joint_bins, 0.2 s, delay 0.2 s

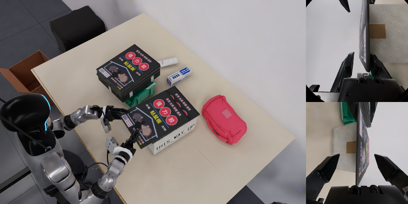R joints -13 -32 -21 -28 -28 -13 61, 307 -146 149, 78 53 -33, 39 -1 92, 82. L joints -28 -2 -14 -16 80 -14 -29, 342 -38 157, 79 -62 -1, -1 1 -100, 32. Camera 90 -581 1151, 32 45 -84, 82 -58 0

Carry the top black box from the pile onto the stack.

128 129 124 143 120 107 109 101 130 130 128 126 127 126 130 101
